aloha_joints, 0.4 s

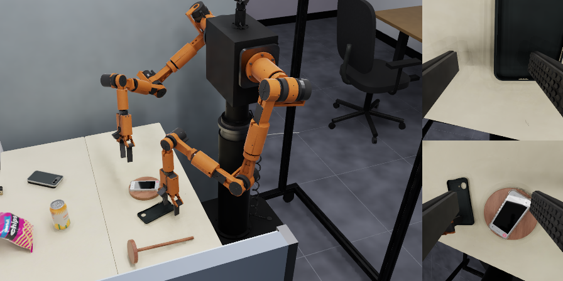R joints 147 -95 -116 -69 37 105 29, 492 -9 183, 12 35 -93, 15 -93 -33, 70. L joints -101 -91 144 -101 -9 109 -73, 368 177 20, 0 0 -100, 28 -96 0, 70. Torso joints 30. Base. Camera 753 1531 1319, -32 -76 -56, -92 38 0
[-1.766, -1.585, 2.513, -1.770, -0.158, 1.895, -1.270, 0.97, 2.571, -1.665, -2.022, -1.197, 0.638, 1.826, 0.511, 0.97, 0.030, 0.000, 0.000, 0.000]

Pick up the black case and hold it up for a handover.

[-1.766, -1.585, 2.513, -1.770, -0.157, 1.895, -1.270, 0.79, 2.571, -1.665, -2.022, -1.197, 0.638, 1.826, 0.511, 1.00, 0.030, 0.000, 0.000, 0.001]
